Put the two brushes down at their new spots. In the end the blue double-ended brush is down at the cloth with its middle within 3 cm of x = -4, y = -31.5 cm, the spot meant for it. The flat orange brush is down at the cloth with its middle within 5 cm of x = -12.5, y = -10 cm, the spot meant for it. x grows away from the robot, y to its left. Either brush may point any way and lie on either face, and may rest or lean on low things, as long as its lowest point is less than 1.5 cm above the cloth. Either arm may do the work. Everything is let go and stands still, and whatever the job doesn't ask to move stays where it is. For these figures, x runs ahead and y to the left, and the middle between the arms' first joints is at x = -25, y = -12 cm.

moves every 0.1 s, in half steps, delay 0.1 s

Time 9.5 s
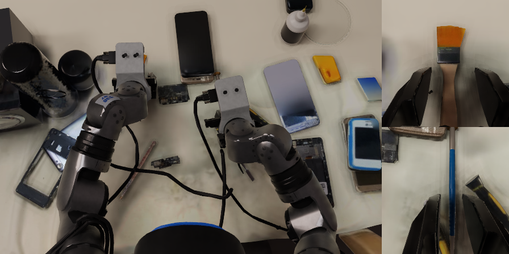C579 R519737305488585552598501521021e551702252 L477739324500583555600498502044e459696262

R506510498 L493502516
R506510498 L493500516
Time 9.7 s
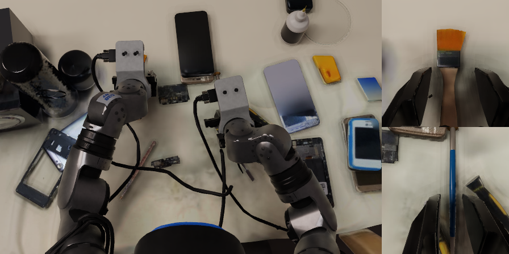C579 R519737305488585552598501521021e551702252 L477739325500583556600498503044e459695262

R506510498 L493500514
R506508498 L493500510
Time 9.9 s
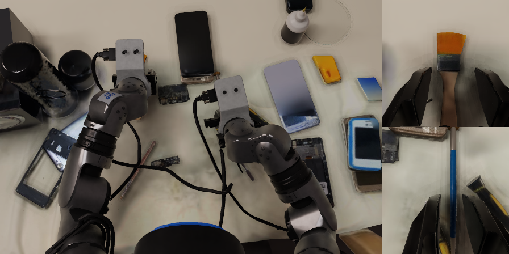C579 R519738305488585552598501522021e551702252 L477739326500583556600498503044e460695263

R506510498 L494502508
R506512498 L496502508
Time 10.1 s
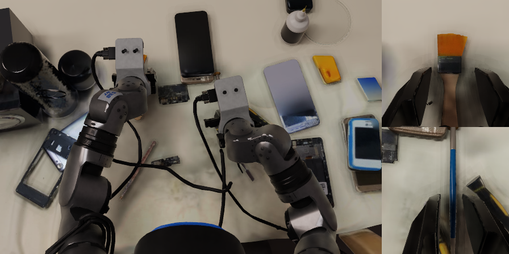C579 R519738305488585552598501521021e551702252 L477740326500583556600498503044e460695263

R504512498 L496502508
R506514498 L496504508
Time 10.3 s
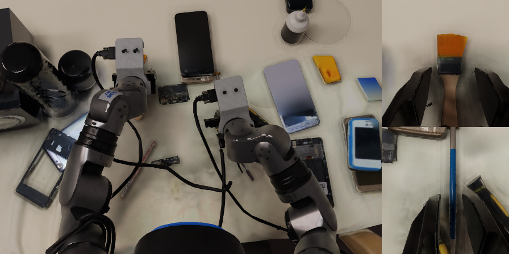C579 R519739305488585552598501521021e551702252 L477741326500583556600498503044e460695263

R504514498 L496504508
R504514498 L494504508
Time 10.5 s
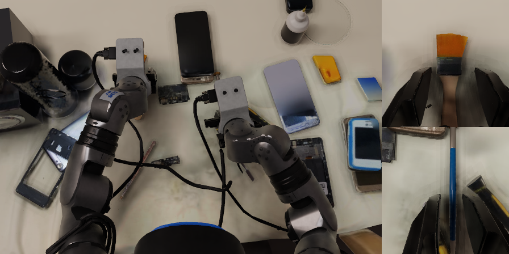C579 R519739305488585552598501521021e551702252 L477741327500583556600498503044e461694263

R504512498 L494502508
R504514498 L494502508
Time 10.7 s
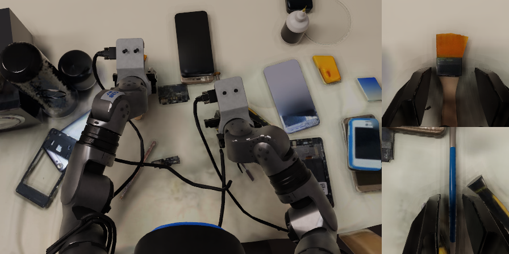C579 R519740306488585552598501521021e551702252 L477742327500583556600498503044e461694264

R504514498 L496504508
R504514498 L496504508
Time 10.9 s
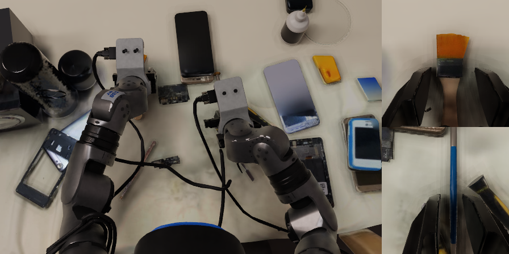C579 R519741306488585552598501521021e551702252 L477743327500583556600498503044e461694264

R506510498 L496500508
R504508498 L494500504
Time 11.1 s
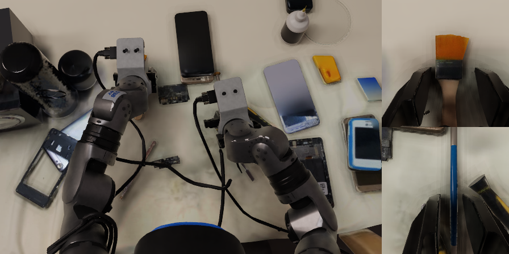C579 R519741306488585552598501521021e551702252 L477743328500583556600498503044e461694264

R504506496 L494500502
R504506496 L494500502
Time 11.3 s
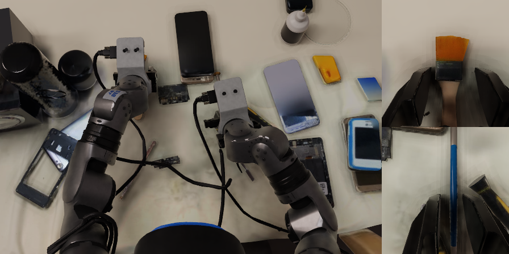C579 R519741306488585552598500521021e551702252 L477743328500583556600498503044e462694264

R504506496 L494500502
L496500502
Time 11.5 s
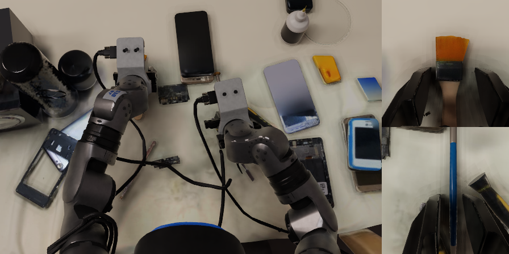C579 R520742305489585551598500521021e551702252 L477743328500583556600498503044e462694264

L496500502
hold
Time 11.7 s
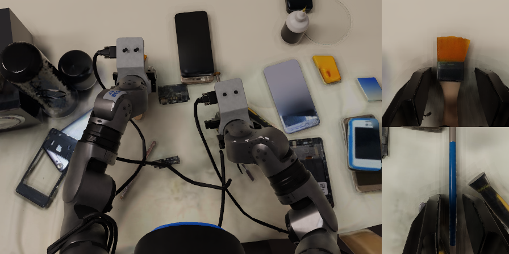C579 R520742305489585551598500521021e551702252 L476743328499582557600499503044e462694264

hold
hold
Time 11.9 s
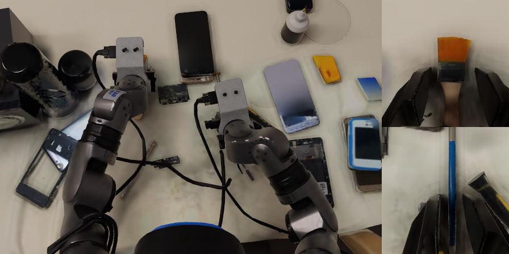C579 R520742305489585551598500521021e551702252 L476743328499582557600499503044e462694264

R500500500500502500494 L500498500500500502494
R500500500500502500494 L500500500500500502494
R498500500500500500490 L500500500500500500488
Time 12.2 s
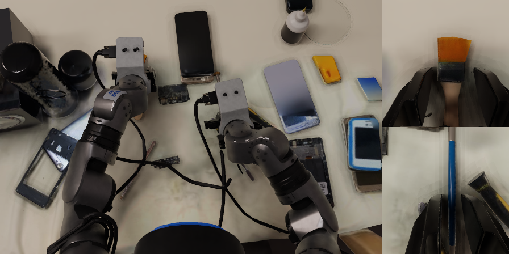C579 R520742305489585551598500521016e551702252 L476743328499582557600499503038e462694264

R498500500500500502491 L500500500500500500488
R498498500500500502493 L500498500500500500488
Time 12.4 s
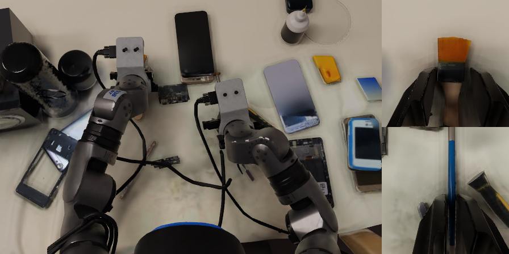C579 R520742305489585551598500521007e551702252 L476743328499582557600499503029e462694264

R500498500500500500495 L500500500500500500488
R500500500500500500495 L500500500500500500488
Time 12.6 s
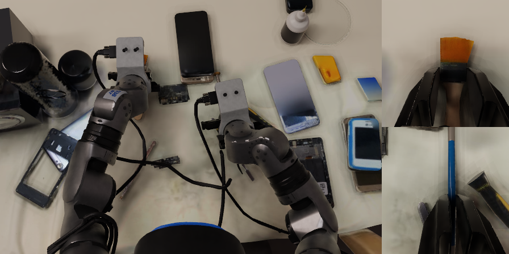C579 R520742305489585551598500521007e551702252 L476743328499582557600499503026e462694264

R498500500500500500495 L500500500500500500488
R498500500500500500504 L500500500500500500494
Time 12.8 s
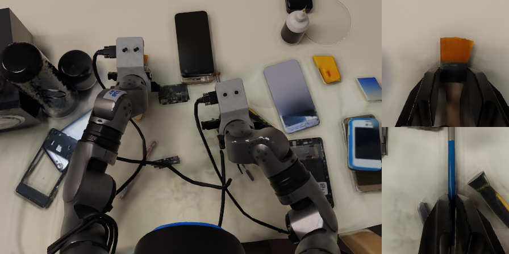C579 R520742305489585551598500521007e551702252 L476743328499582557600499503026e462694264

L500500500500500500494
R500488500 L500488500500500500494
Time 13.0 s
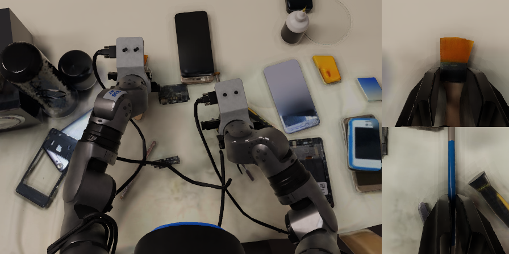C579 R520742305489585551598500521007e551702252 L476743328499582557600499503026e462694264

R500476500 L500476500500500500504
R498464500 L504464500
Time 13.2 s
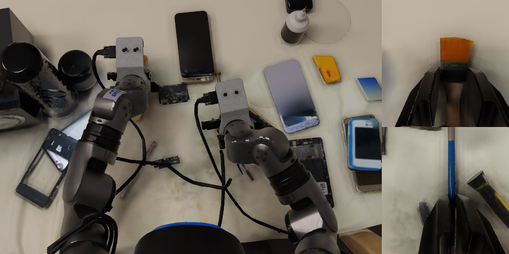C579 R520741305490586551598500520007e551702252 L475742328497583556600501503026e461694264

R494460504 L506460502
R494464502 L506464504
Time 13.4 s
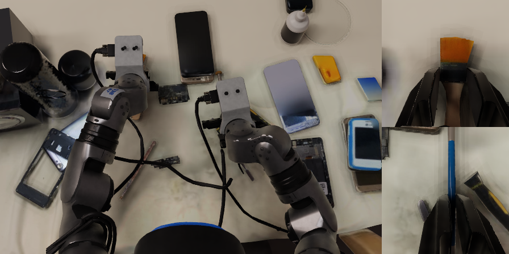C579 R520738305490586551598500520007e551702252 L475739328497583556600501503026e461693264

R496476502 L506476504
R496486502 L506486502
